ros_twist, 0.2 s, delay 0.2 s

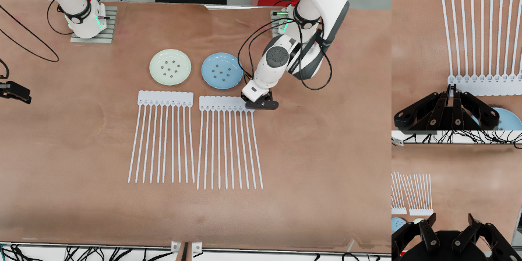R 579 -482 409, -9 0 -100, -3 -100 1, 89. L 401 279 42, 1 1 -100, -3 -100 -1, 12. Camera 860 20 1022, -31 1 -95, -2 100 1

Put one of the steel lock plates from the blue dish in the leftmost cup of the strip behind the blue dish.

right_twist: {linear: {x: 0.000, y: 0.000, z: 0.000}, angular: {x: 0.00, y: 0.00, z: 0.00}}
right_gripper: {position: 0.089}
left_twist: {linear: {x: 0.004, y: 0.004, z: -0.026}, angular: {x: 0.02, y: 0.01, z: -0.01}}
left_gripper: {position: 0.012}
